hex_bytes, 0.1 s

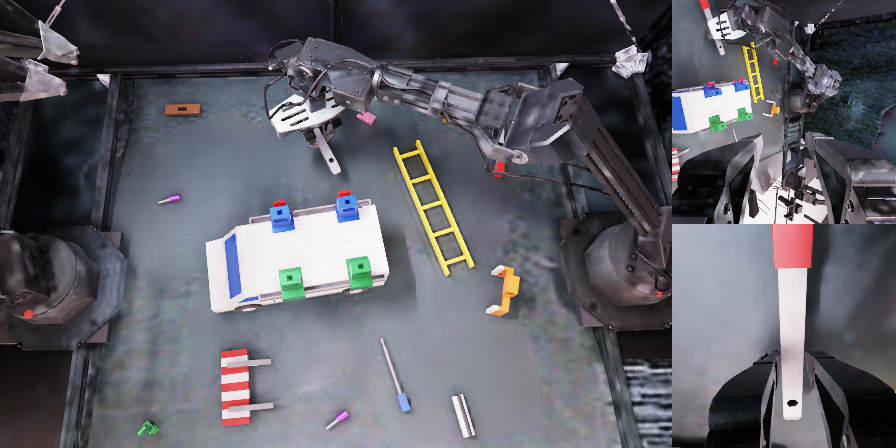R -21 779 440, 1 100 5, 89 -4 45, 16. L -221 328 248, 75 61 25, 61 -79 8, 37. Camera 822, 1 94 34, 100 -1 0

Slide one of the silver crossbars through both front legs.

7DC7CD7AE7E883D7F5FFF7FD80581B7CF7E682C71B
